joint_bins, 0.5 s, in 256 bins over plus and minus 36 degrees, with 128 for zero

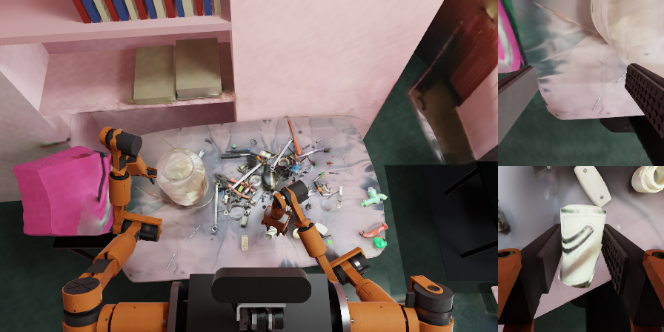R joints 126 -102 -116 -81 7 119 59, 344 -79 97, -1 -1 -100, -47 -88 1, 32. L joints -127 -91 101 -110 -13 145 -22, 464 391 291, 1 -2 -100, 3 -100 2, 72. Camera -29 22 1453, 43 0 -90, 0 -100 0

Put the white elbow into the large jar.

155 122 112 69 139 159 115 0 128 128 128 128 128 128 128 254
